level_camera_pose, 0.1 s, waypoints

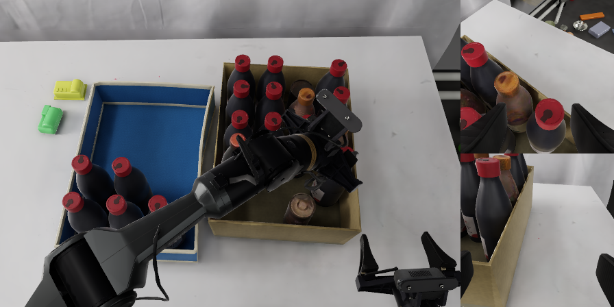R 290 699 190, -4 26 97, 100 -2 5, 100. L 191 620 338, 63 63 46, 58 1 -81, 53. Camera 865, 1 89 46, 100 -1 0
R573675298496526597600498505100 L548655335563563546558501419053

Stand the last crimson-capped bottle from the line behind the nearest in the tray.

R573675298496525597600498505100 L550660333560568543558501418054
